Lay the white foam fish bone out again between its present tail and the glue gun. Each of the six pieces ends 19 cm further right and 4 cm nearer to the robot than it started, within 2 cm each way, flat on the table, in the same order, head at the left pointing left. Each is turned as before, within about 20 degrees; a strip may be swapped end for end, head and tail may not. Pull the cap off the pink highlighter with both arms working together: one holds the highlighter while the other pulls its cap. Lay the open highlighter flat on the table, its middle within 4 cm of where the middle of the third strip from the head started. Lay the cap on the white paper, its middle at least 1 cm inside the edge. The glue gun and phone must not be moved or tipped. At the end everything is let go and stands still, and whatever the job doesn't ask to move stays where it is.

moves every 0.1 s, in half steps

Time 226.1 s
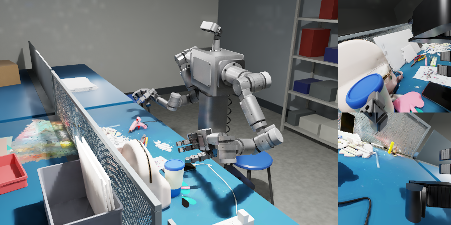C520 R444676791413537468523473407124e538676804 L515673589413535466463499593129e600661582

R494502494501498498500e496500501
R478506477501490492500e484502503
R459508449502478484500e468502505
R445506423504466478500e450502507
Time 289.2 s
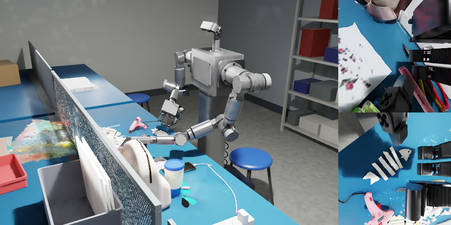C520 R496696723486597520566494575032e508672831 L447705632488598485413482454007e573664654

L506474502
L506474502
L506474500
L506476502
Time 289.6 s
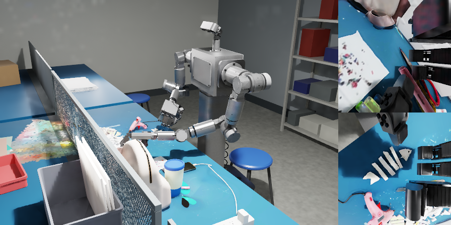C520 R496696723486597520566494575032e508672831 L448699633488598485413482454007e575665654

L502488501
hold
hold
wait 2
R496500501499504497500e497498501
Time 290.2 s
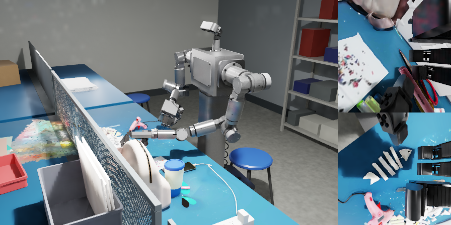C520 R496696722487597519566494575032e508671831 L448698633488598485413482454007e576666653

R481500499498512489500e491496501
R465500498494520481500e481494499
R453498496490526475500e475490499
R443492494489530472500e471488498
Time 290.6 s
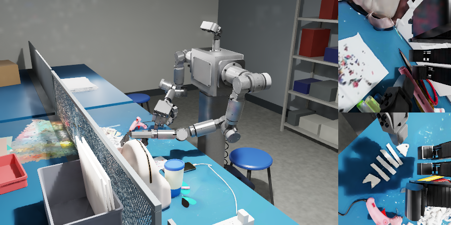C520 R488695722506599514576486563032e504670831 L448698633488598485413482454007e576666653

R439486493487532472500e470488495
R443482492485530476500e472488496
R451482493488522481500e477490498
R470488495493512489500e486494497
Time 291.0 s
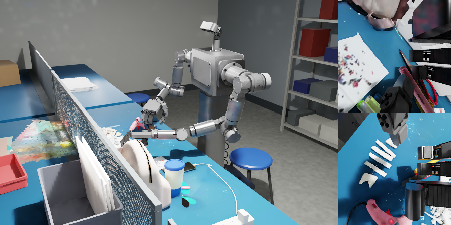C520 R477692720524597503584478550032e499668830 L448698633488598485413482454007e576666653

R490496498497506497500e494498498
hold
hold
hold
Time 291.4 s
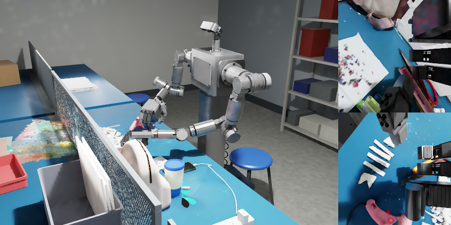C520 R476692720525597501585478548032e499668830 L448698633488598485413482454007e577666654

hold
L507504509e507500509
L526514533498504499500e527502518
L552522562496510499500e551504529
L574526584497514497500e573500539
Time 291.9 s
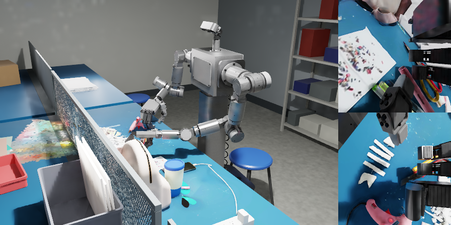C520 R476692720525597501585478548032e499668830 L456702641488598483411482459007e584666658

L588524602499516497500e587494547
L599514608498516499500e596484552
L603502608500514500500e600472553
L597492595503512499500e593464549
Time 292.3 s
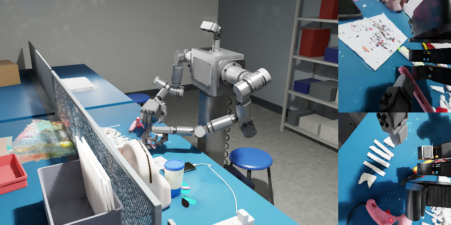C520 R476692720525597501585478548032e499668830 L476703663487598484407482469007e603662668

L589482582504510499500e582460543
L574478565504506501500e569458538
L556480546502504501500e549464529
L533486527e531478515
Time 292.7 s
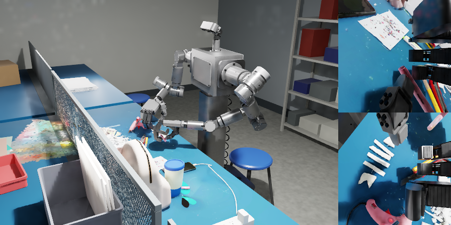C520 R476692720525597501585478548032e499668830 L490698676485598486405482473007e616655675

L512496509e511492506
hold
hold
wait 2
R504518478e507508481
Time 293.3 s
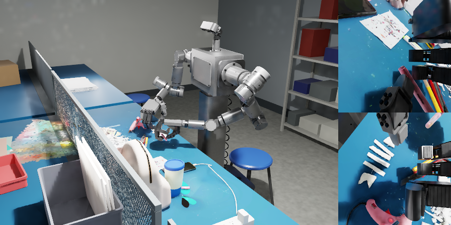C520 R476693719525597501585478548032e499668829 L490698676485598486405482473007e617654676

R516548438e529522444
R523550430e535524438
R515522465e518512468
R503504491
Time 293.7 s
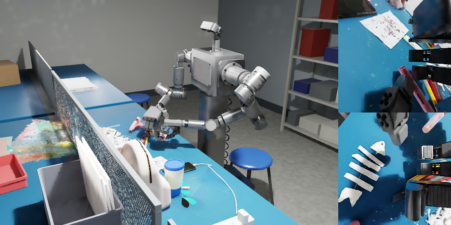C520 R480700710525597502584477548032e504671821 L490698676485598486405482473007e617654676

hold
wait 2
R507500481e502502482
R519500447e515508446
R524496441e521508437
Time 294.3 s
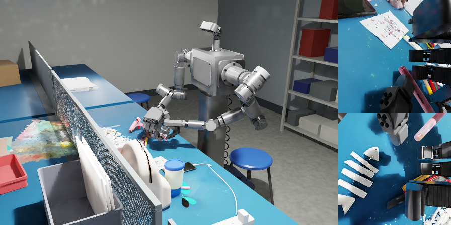C520 R481700705525597502585477548032e505672816 L490698676485598486405482473007e617654676

R514496469e512504466
R502498494
hold
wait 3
R501500498500502500495
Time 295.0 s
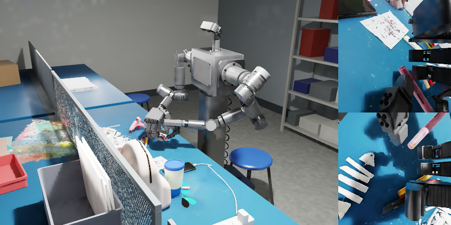C520 R483700701525597501585478548031e507673812 L490698676485598486405482473007e617654676

R503498499500504500495
R503498499500502500492
R502502501500502500494
R500502500500500500494e524506494
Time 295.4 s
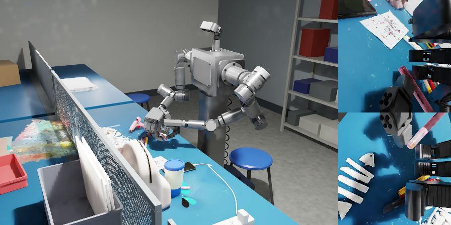C520 R483699701524597501585478547019e508673811 L490698676485598486405482473007e617654676

R501502498500500500494e524506494
R505502498499502497491
R502502501500500500492
R499502502
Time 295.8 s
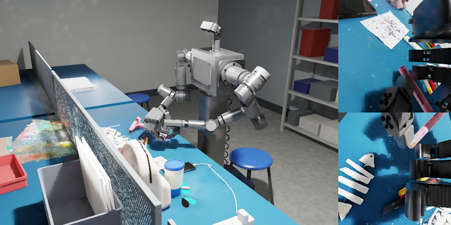C520 R483700701525597501586478547005e510674811 L490698676485598486405482473007e617654676

R497500503502500501506
R496500505500500500506
R498500506500500500505e516504502
R497502508502500501505e518504502
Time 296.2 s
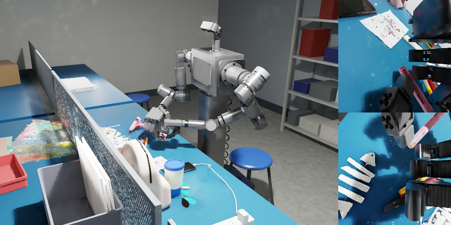C520 R483699701525597501585478547006e511674812 L490698677485598487405482473007e617654676

R497502509500500500505
R497502509500500500505
R497502509
R496502511500500500505
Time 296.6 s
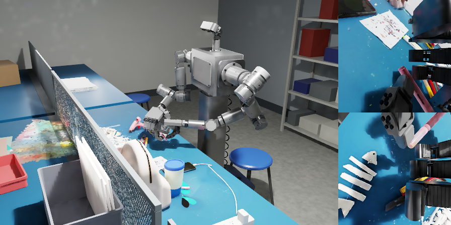C520 R482699703525597501585478547006e511674813 L490698676485598487405482473007e617654676

R495502515500500500505
R492502521
R492502523
R492502521
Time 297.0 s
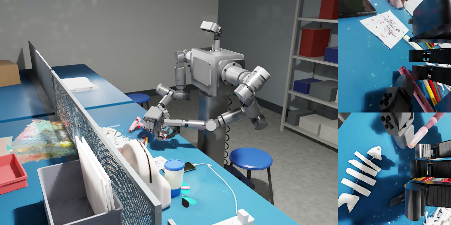C520 R481699707526597501585477547006e509673817 L490698676485598487405482473007e617654676

R492502521
R493502519
R494502517
R495502515
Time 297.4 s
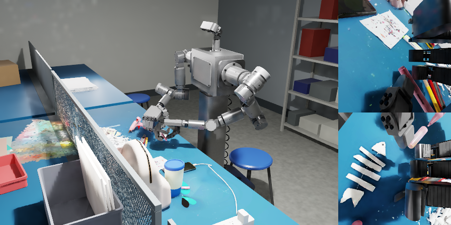C520 R480700711525597501585477547006e508673821 L490698676485598487405482473007e617654676

R497502509e490496511
R495500507e488496510
R494498511
R496498511
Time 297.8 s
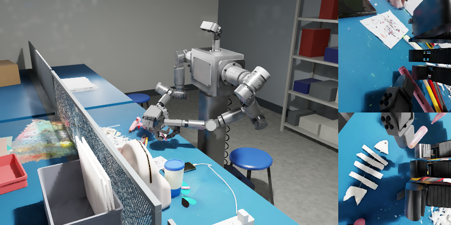C520 R480699713526597501585477547006e506672823 L490698676485598487405482473007e617654676

R497500508
R497490508501500503505
R497478508501500503505
R495474507500500500505e482494502
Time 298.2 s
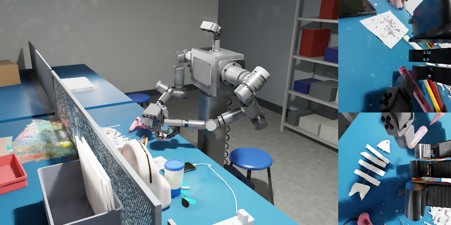C520 R479696714526597501585477547006e505672824 L490698676485598487405482473007e617654676

R497486503500500500505e487494502
R497498501501500503505
R500502500499500502505
R500500500500500500505
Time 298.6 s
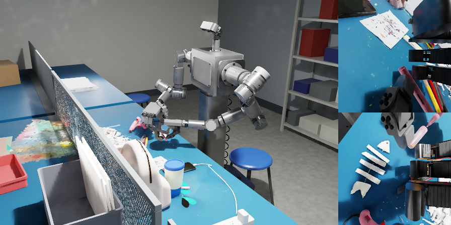C520 R479695714525597501586477547006e503671824 L490698676485598487405482473007e617654676

R497500501500500500505
R497500501499500502505
R500500500500500500505
R500500500500500500505
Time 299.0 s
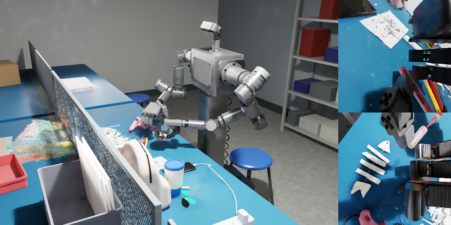C520 R479695714525597501585477547006e504671824 L490698676485598487405482473007e617654676

R500500500500500500505
R500500500500500500505
hold
R500500500500500500505
R500500500500500500505 L500512500
R500502500500500500505 L500524500
R500500500500500500505 L500528500
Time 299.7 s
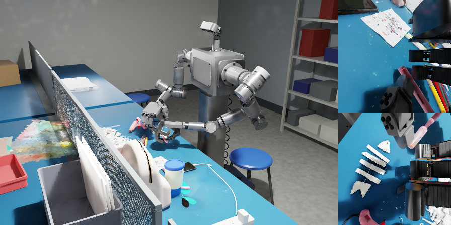C520 R479695714525597501585478547006e504671824 L491702676486598486405482473007e616654676

R500500500500500500505 L498526499
R500500500500500500505 L498526499
R500500500500500500505 L498528499
R500500500500500500505 L498528499
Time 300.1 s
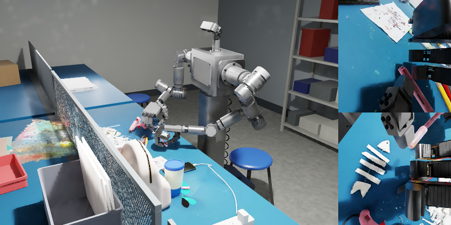C520 R479695714525597501585478547006e504671824 L491708676486598486405482473007e614655676

R500500500500500500505 L498526499
R500500500500500500505 L498516499
R500500500500500500505 L500510500
R500500500500500500505 L500512500
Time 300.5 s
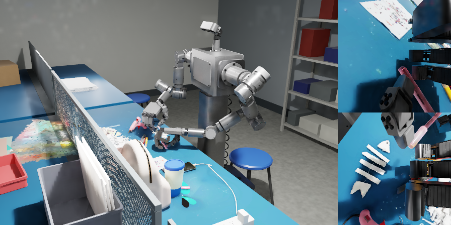C520 R479695714525597501585478547006e504671824 L491711676486598486405482473007e612656676

R500500500500500500505 L499510502
R500500500500500500505 Le502508490
R500500500500500500505 L500500500502500501509e504508489
R500500500500500500505 L500500500502500501509
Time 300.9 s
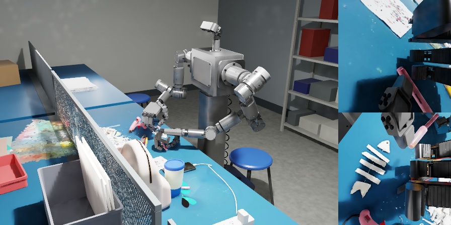C520 R479695714525597501585478547006e504671824 L490712676486598487405482473011e612656674

R500500500500500500505 L500498500500500500510
R500500500500500500505 L500496500500500500508
R500500500500500500505 L500492500500500500510
R500500500500500500505 L500490500500500500507
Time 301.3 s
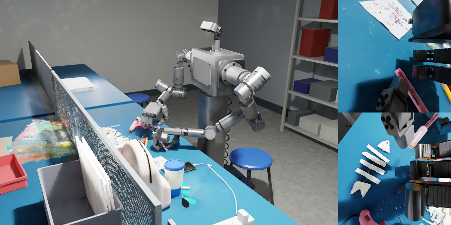C520 R479695714525597501585478547006e504671824 L490711676485598487406482473023e613656674

R500500500500500500505 L501482498
R500500500500500500505 L501474496
R500500500500500500505 L503472497
R500500500500500500506 L503478499
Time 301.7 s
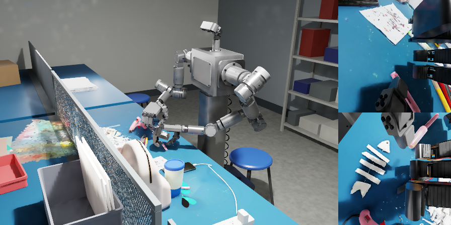C520 R479695714525597501585478547005e504671824 L490706675485598487406482473024e614656674

R500500500500500500506 L502480494
R500500500500500500505 L503476491
R500500500500500500505 L505474491
R500500500500500500506 L505476491
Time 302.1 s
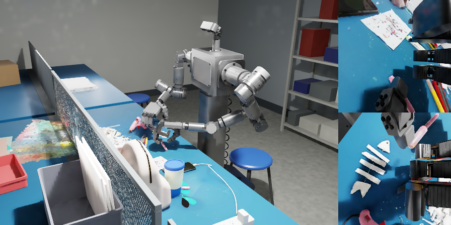C520 R479695714525597501585478547005e504671824 L491700674485598487406482473024e617656673

R500500500500500500506 L503476491
R500500500500500500505 L503474491
R500500500500500500505 L505478493
R500500500500500500505 L503490497
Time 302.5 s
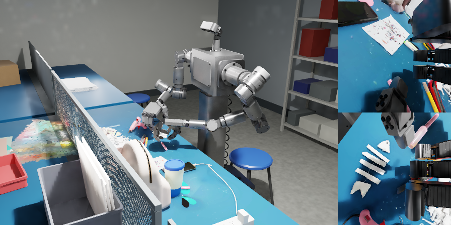C520 R479695714525597501585478547006e504671824 L491696672485598487406482473024e620657671

R500500500500500500505
R500500500500500500505
R500500500500500500506
R500500500500500500506 L506504489e506506489
R500500500500500500505 L521514461499496496500e520512473
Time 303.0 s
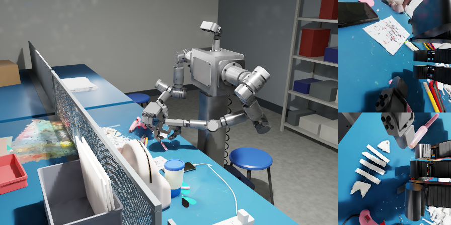C520 R479695714525597501585478547006e504671824 L493696670486598487406482472024e622658668

R500500500500500500505 L542524426498492493500e537518452
R500500500500500500505 L557522397496492492500e552520432
R500500500500500500505 L565510381496492492500e561518414
R500500500500500500505 L562488376495492496500e565514398
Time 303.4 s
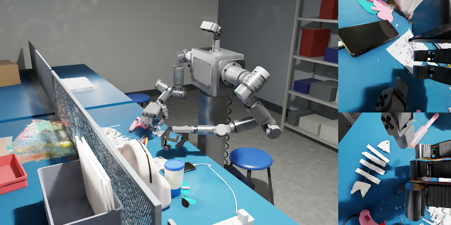C520 R479695714525597501585478547005e504671824 L504698648491598484407486466025e632661653

R500500500500500500506 L556466388e563506387
R500500500500500500506 L547448411497502503500e555498379
R500500500500500500505 L536434436498506506500e544488384
R500500500500500500505 L530432464504510506500e533482391
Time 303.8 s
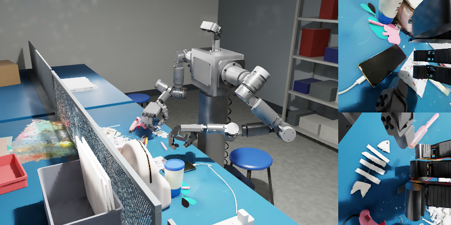C520 R479695714525597501585478547006e504671824 L514686631488598485407484468025e643661630

R500500500500500500505 L521436482500512506500e523480408
R500500500500500500505 L515450499503510503500e515484431
R500500500500500500505 L509470503502506501500e506490460
R500500500500500500506 L506490502e503496486
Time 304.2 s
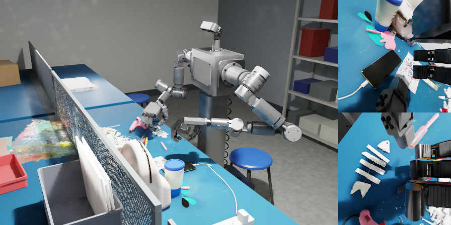C520 R479695714525597501585478547005e504671824 L516677630485598487405482473025e645658616

R500500500500500500506
R500500500500500500506
R500500500500500500505
R500500500500500500505
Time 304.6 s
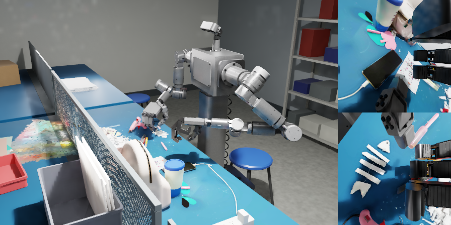C520 R479695714525597501585478547005e504671824 L517677629486598487405482473025e646658616

R500500500500500500505
R497502497500500500506e497500497
R490508486499502502506e496500488
R479512469498506506505e498502476
R469516457497508508505e498502463
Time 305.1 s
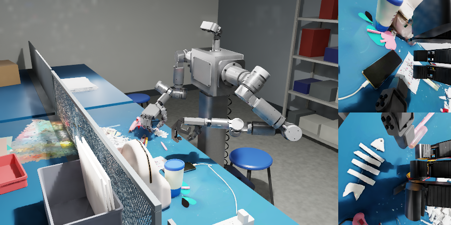C520 R476698710523597499587479544005e504671820 L517678629486598487405482473025e646658616

R466518443495508509506e496500454
R463518431494508511506e496498445
R465518421493504514505e495496437
R470514412492500516505e495492432
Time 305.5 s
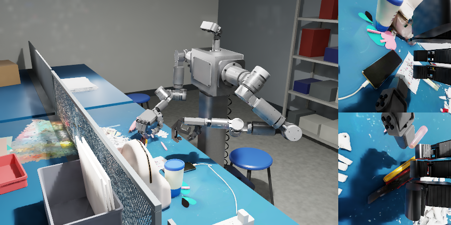C520 R469702697517598494590487541006e503671810 L517678629486598487405482473025e646658616

R477510406493498519505e495488426
R486504403495494519505e496482424
R496502401496488522506e497478420
R507500400496482522506e498474423
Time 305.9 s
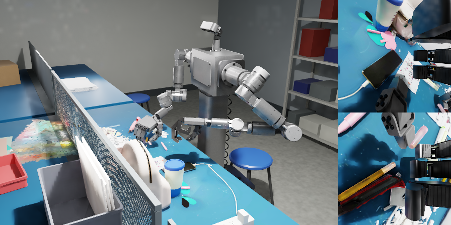C520 R467704674502599490588503547005e502667792 L517678629486598487405482473025e646658616

R517498406497480520505e499470427
R527502414502478518505e500468430
R531498420504476518506e501464432
R536500430505476517506e502464441
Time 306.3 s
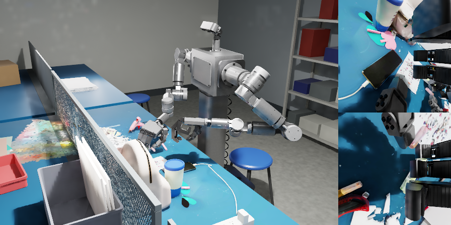C520 R473705657492599490578513561005e502660778 L517678629486598487405482473025e646658616

R532502446507476515506e503468450
R532502454506478513506e503470456
R528502465505484508505e504474465
R518502479505488508505e503480475
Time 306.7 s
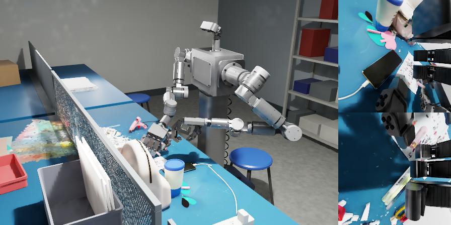C520 R479706648485599493568515572005e503654769 L517678629486598487405482473025e646658616

R513500488502492505506e501488485
R504500495501498503506e500496494
R501500498502500501505
R500500500500500500505
